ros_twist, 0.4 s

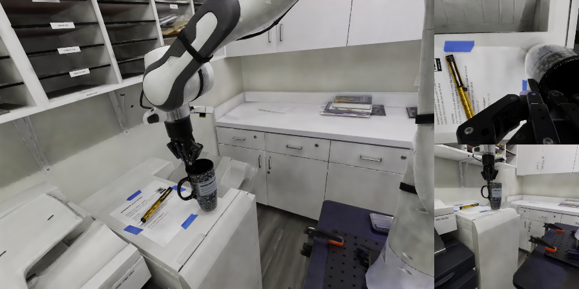R 557 -31 153, -6 -1 -100, -100 7 6, 7. Camera 158 400 510, 49 -74 -45, -86 -49 -13

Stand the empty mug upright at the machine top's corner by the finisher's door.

twist: {linear: {x: -0.001, y: -0.002, z: -0.025}, angular: {x: 0.01, y: 0.01, z: 0.00}}
gripper: {position: 0.000}
